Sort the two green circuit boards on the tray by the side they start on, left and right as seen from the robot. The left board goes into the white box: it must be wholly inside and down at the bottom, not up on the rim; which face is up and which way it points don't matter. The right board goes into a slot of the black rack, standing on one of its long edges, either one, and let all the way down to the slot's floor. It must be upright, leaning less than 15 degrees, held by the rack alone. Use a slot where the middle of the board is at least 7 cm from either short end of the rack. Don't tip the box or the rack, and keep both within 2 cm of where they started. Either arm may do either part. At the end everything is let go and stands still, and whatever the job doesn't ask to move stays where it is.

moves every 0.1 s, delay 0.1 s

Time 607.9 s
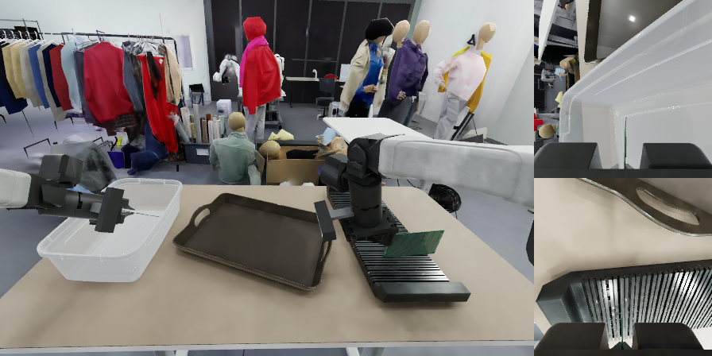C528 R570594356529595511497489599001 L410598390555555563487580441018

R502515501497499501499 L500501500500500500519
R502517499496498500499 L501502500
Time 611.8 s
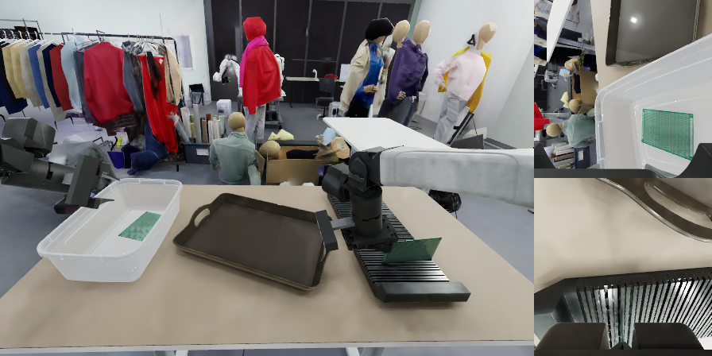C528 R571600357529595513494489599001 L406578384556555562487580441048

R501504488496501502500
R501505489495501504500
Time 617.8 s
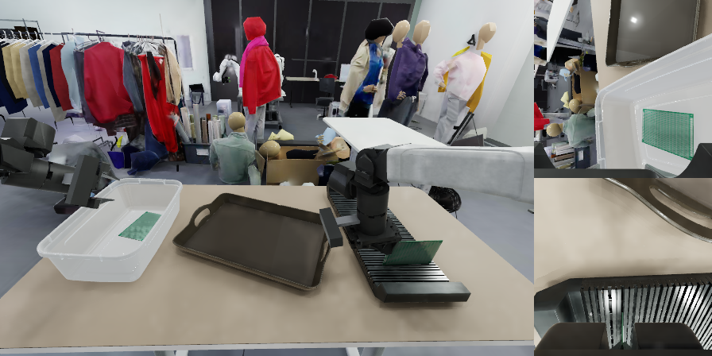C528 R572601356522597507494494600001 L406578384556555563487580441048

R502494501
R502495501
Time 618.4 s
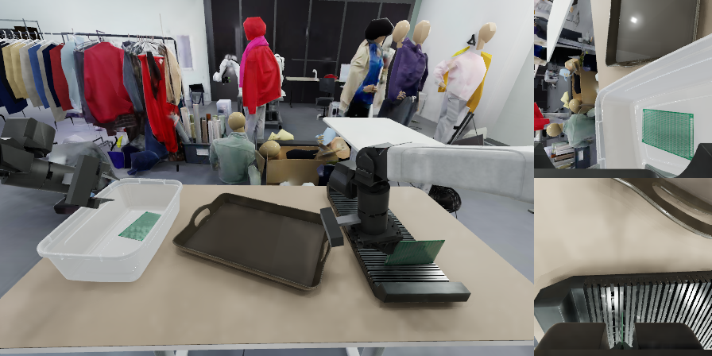C528 R572600356523597507494494600001 L406578384556555563487580441048

hold
hold
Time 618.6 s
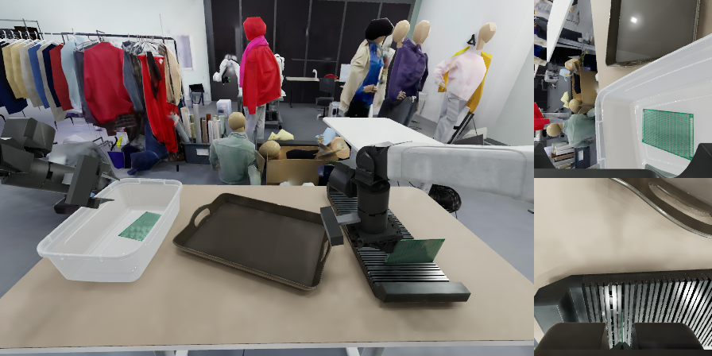C528 R572600356523597507495494600001 L406578384556555563487580441048

hold
hold
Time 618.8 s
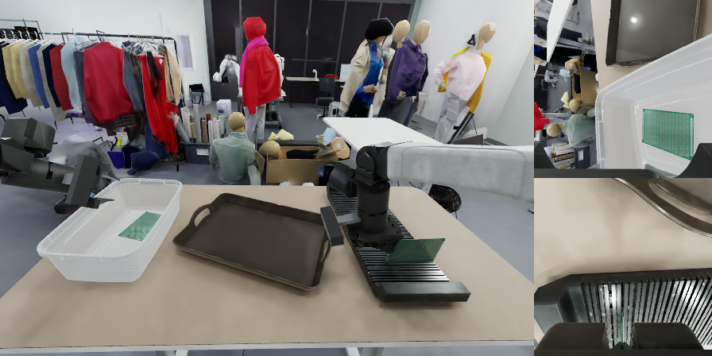C528 R572600356524597508494493600001 L406578384556555563487580441048

hold
R500502500
R500503500
R500504500
R500505500
R500507500
R500508500
R500509500
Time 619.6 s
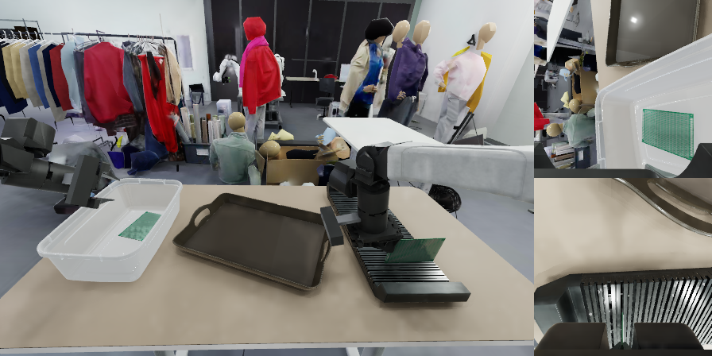C528 R572600356524597508494493600001 L406578384556555563487580441048

R500509500
R500509500
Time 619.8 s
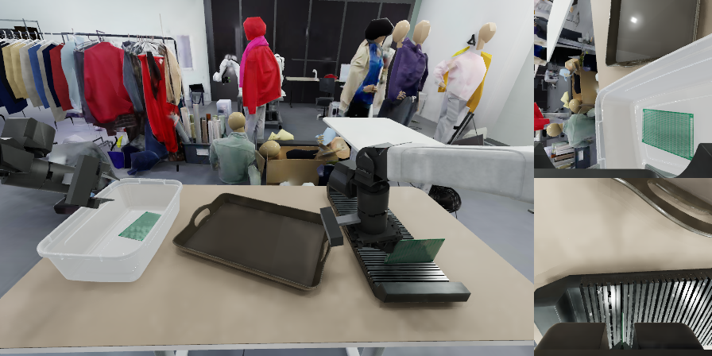C528 R572600356524597508494493600001 L406578384556555563487580441048

R501509500498500500500
R501509500498500501500
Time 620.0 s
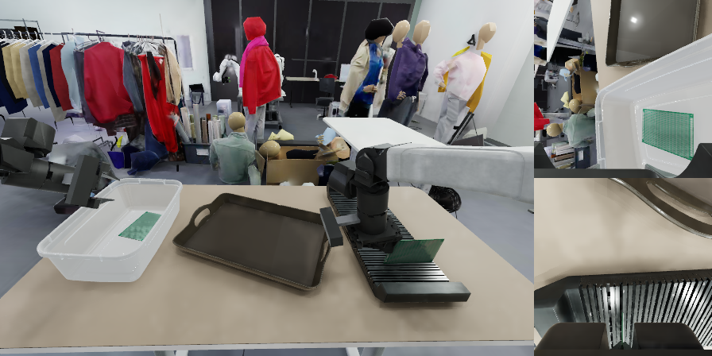C528 R572601356524597508495493600001 L406578384556555563487580441048

R502509500498499502500
R501507500498499504500
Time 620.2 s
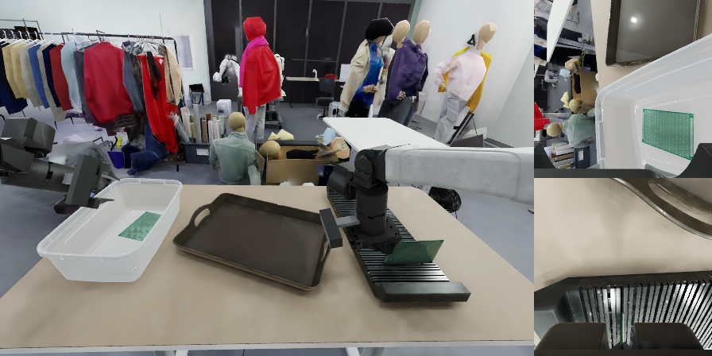C528 R572601356524597507494494600001 L406578384556555563487580441048

R500507500497499505500
R501505500497499506500
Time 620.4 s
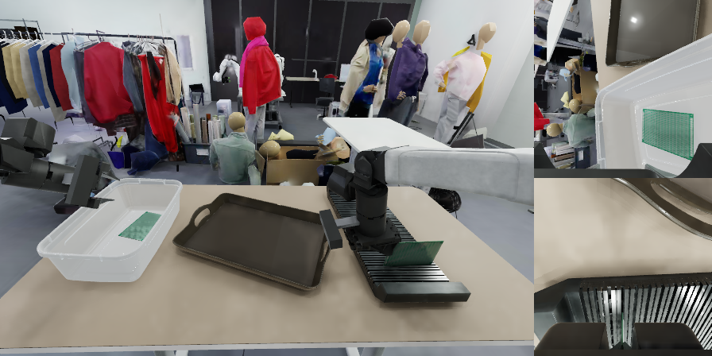C528 R572602356524597507494494600001 L406578384556555563487580441048

R501505501497499506500
R500504500497499506500
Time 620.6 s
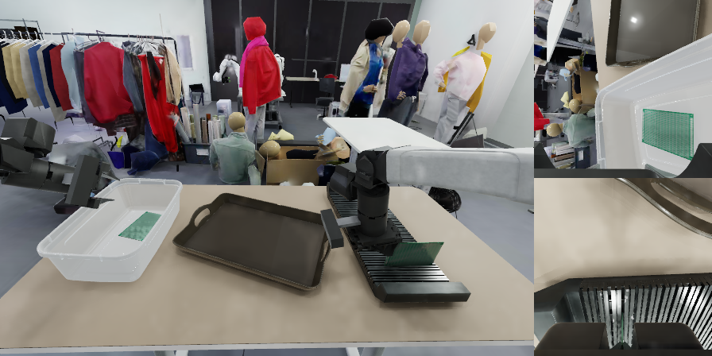C528 R573602356522597506495495600001 L406578384556555563487580441048

R499504500498499505500
R498503500498499505500
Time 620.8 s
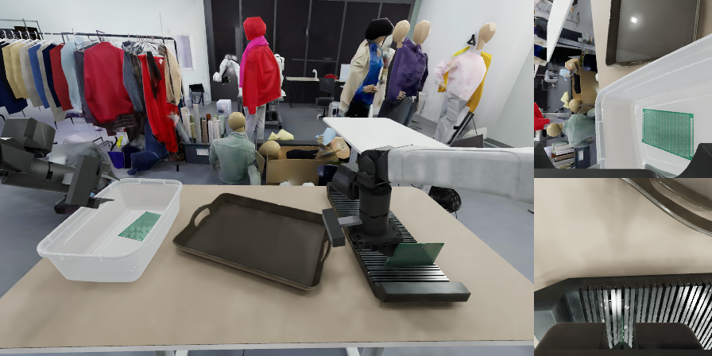C528 R573603356521598505495496600001 L406578384556555563487580441048

R498502500499499504500
R498502500499499504500
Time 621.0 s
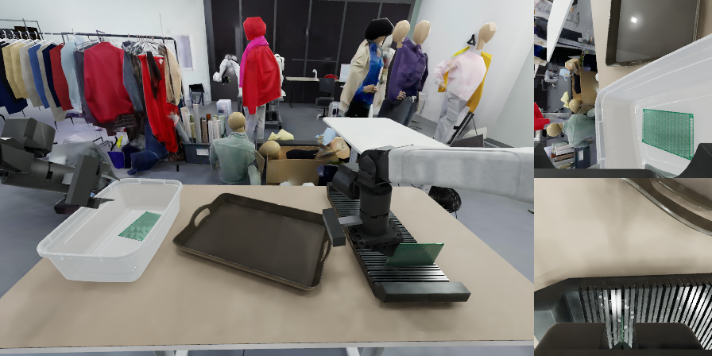C528 R573603356520598505495496600001 L406578384556555563487580441048

R498502500499499504500
R498502500499499503500
R498502500499499503500
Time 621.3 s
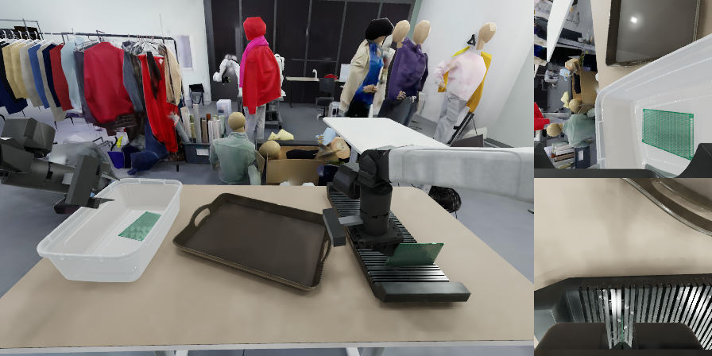C528 R573603357520598504495497600001 L406578384556555563487580441048

R498502500499499503500
R498502500
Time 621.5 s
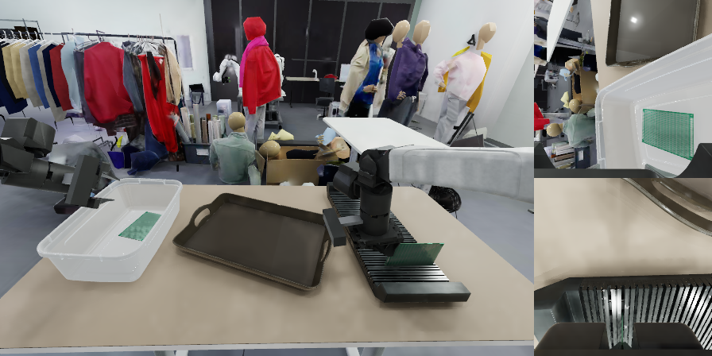C528 R573603357520598504494497600001 L406578384556555563487580441048

R498502500500500503536
R498501500500500502536
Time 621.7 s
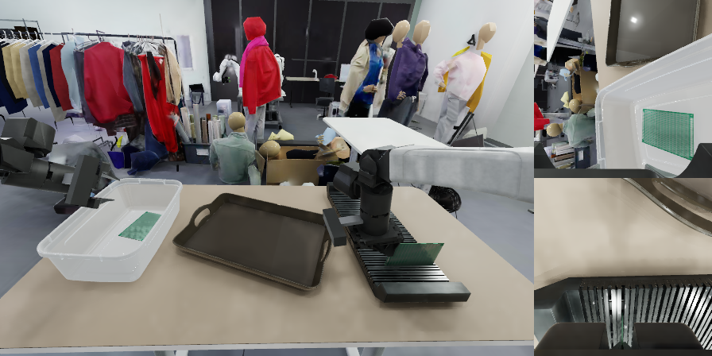C528 R573603357519598504494497600004 L406578384556555563487580441048

R499500500500500502529
R500497500500500500507
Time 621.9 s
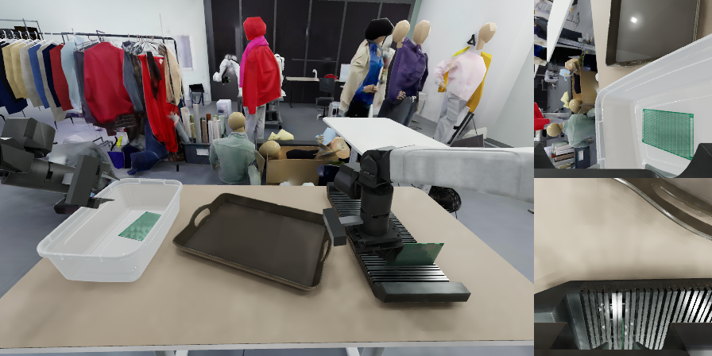C528 R573604356517599503494498600034 L406578384556555563487580441048

R499488499
R499479499501500499500
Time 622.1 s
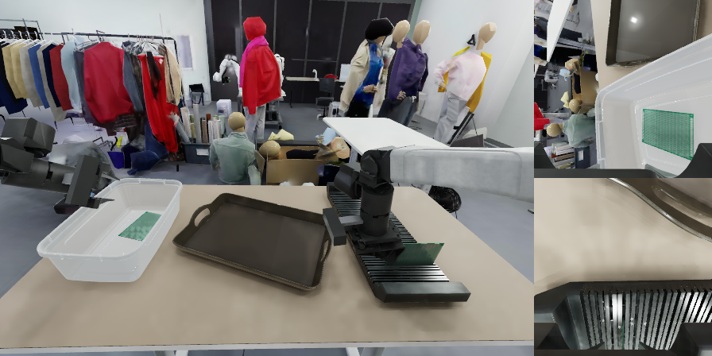C528 R572604356516599503494498600036 L406578384556555563487580441048

R498466499503500500500
R497456499505500501500
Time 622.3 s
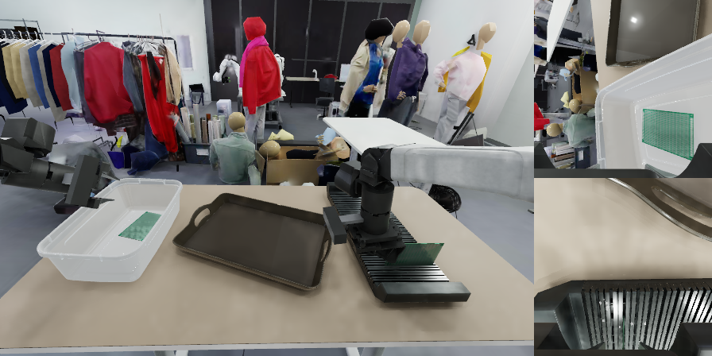C528 R572602357516599503494498600036 L406578384556555563487580441048

R498447497508500502500
R499439496510501504500
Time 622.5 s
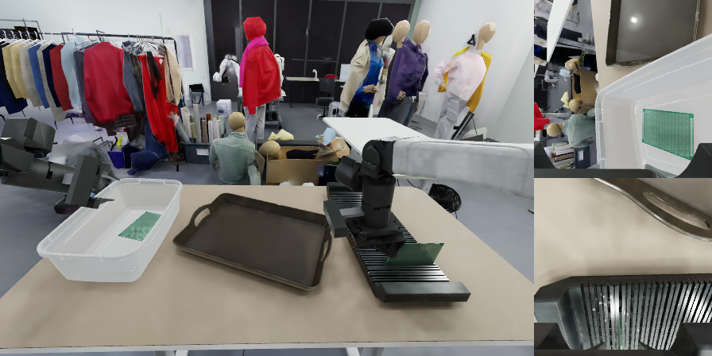C528 R572598357515599504494496600036 L406578384556555563487580441048

R500449496509501503500
R500463496507501502500
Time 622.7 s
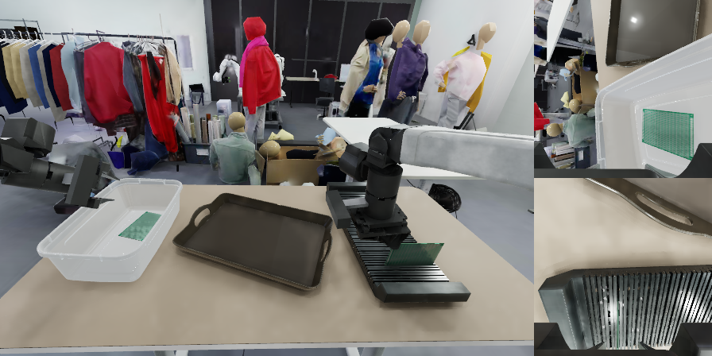C528 R572591357513599509494492600036 L406578384556555563487580441048

R501480495
R501491495
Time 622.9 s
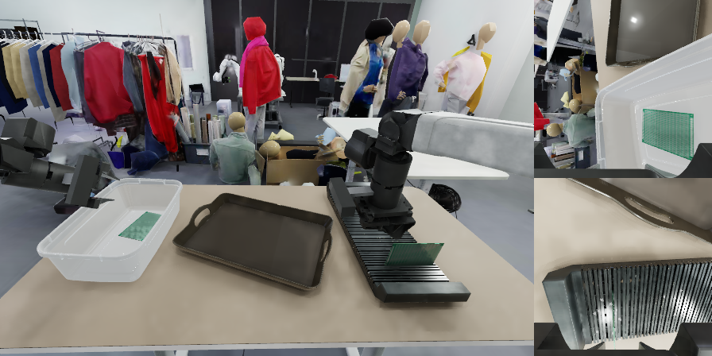C528 R571586358511599513495488599036 L406578384556555563487580441048

R501492495
R501492495
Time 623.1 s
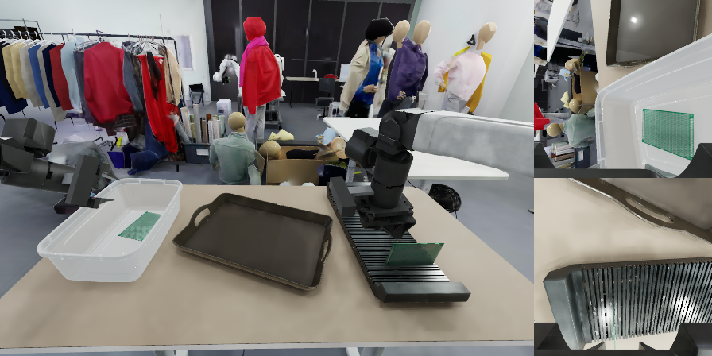C528 R572586358511599513495488599036 L406578384556555563487580441048

R501492496
R500492498
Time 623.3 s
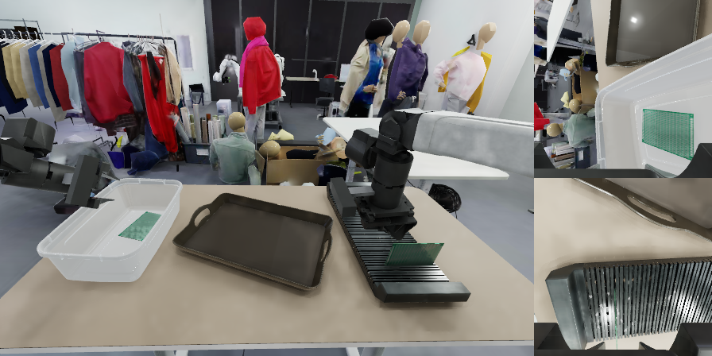C528 R572586357511599511495489599036 L406578384556555563487580441048

R499493500
R500493501
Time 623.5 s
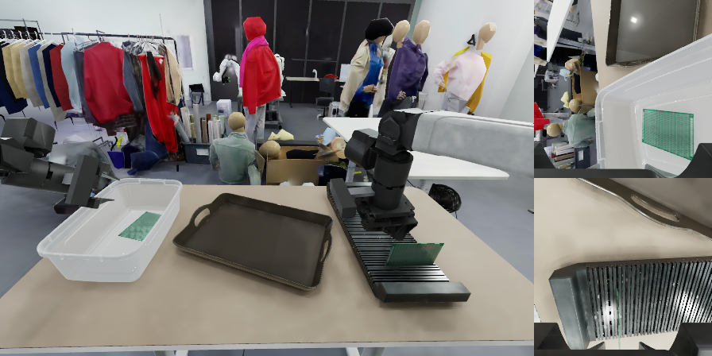C528 R572586356512599511495490599036 L406578384556555563487580441048

R500494502
R501496502
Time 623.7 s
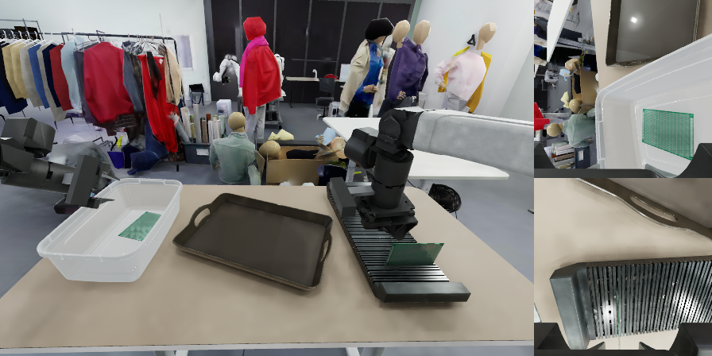C528 R572585356512599512495489599036 L406578384556555563487580441048

R500499502
hold
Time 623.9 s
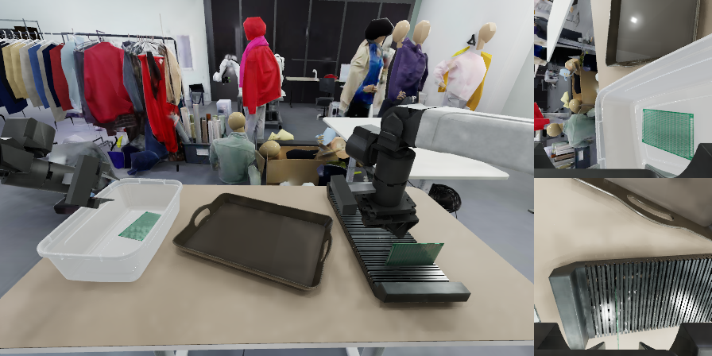C528 R572584356512598513495487599036 L406578384556555563487580441048

R500502501
hold
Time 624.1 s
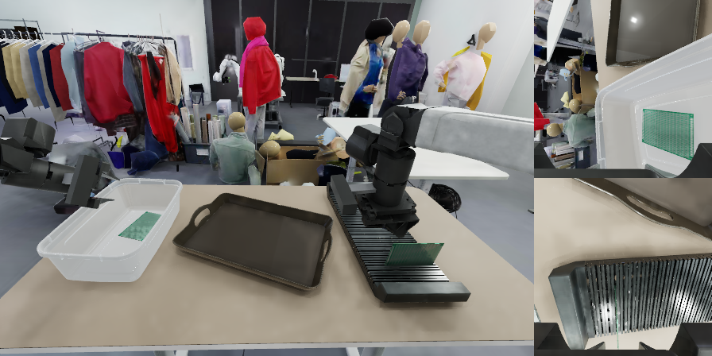C528 R572584356512598513495487599036 L406578384556555563487580441048

hold
hold
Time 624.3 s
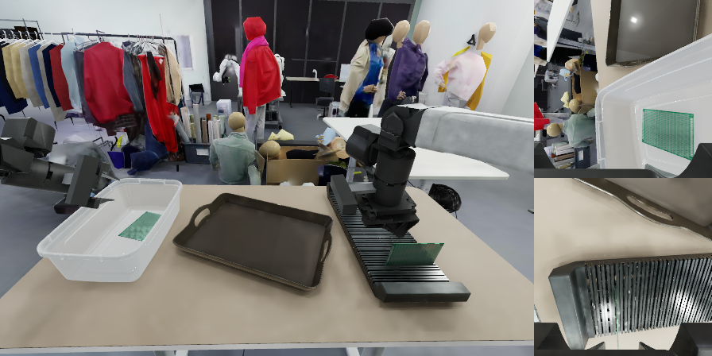C528 R572584356512598513495487599036 L406578384556555563487580441048

hold
hold
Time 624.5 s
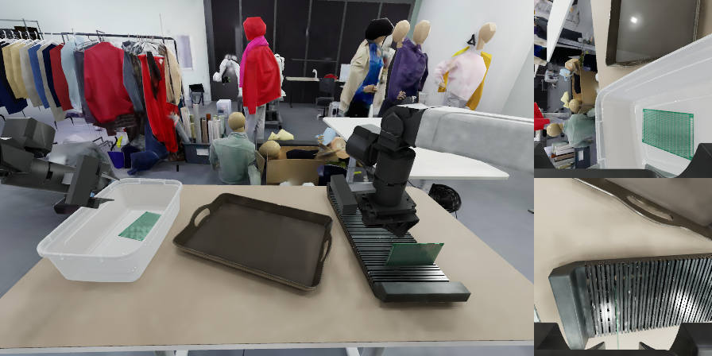C528 R572584356512598513495487599036 L406578384556555563487580441048

hold
hold
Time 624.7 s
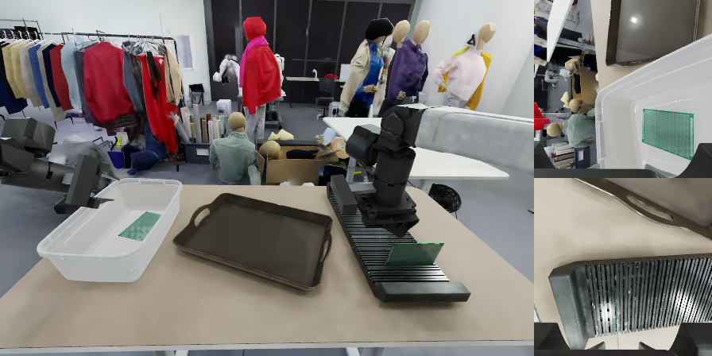C528 R572584356512598513495487599036 L406578384556555563487580441048

hold
hold
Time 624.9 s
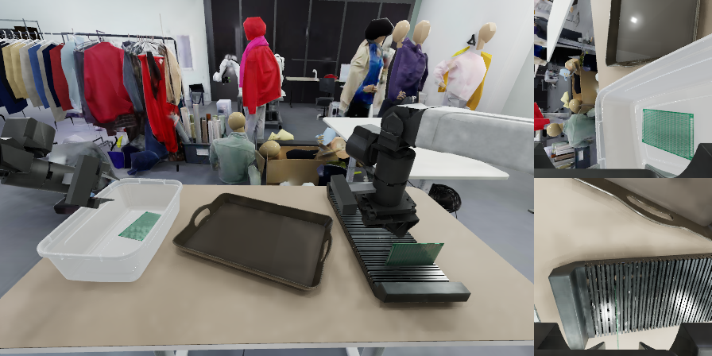C528 R572584356512598513495487599036 L406578384556555563487580441048

hold
hold
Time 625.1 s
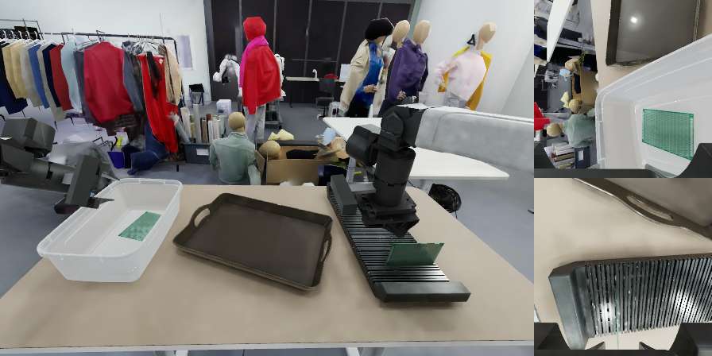C528 R572584356512598513495487599036 L406578384556555563487580441048

done
